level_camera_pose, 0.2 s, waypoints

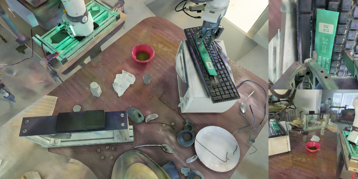R 346 726 620, 3 98 -21, 98 2 20, 51. Camera 965, -1 89 45, 100 1 0
R587682405503598479598502520051

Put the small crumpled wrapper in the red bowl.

R586675405502598479598502520051
